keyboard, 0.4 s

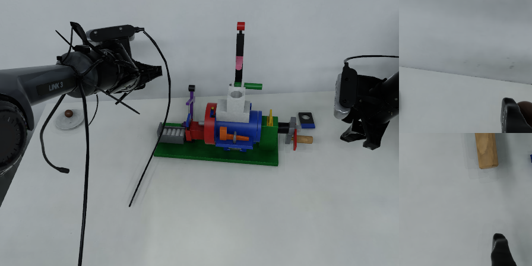R 270 482 466, -25 91 33, 29 -25 92, 36. L -174 426 580, -15 64 75, 98 2 18, 19. Camera 547, -4 72 69, 100 5 0

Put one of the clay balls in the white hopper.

R> d2 f1 L> d87 r36 s28 i1 e7 x19
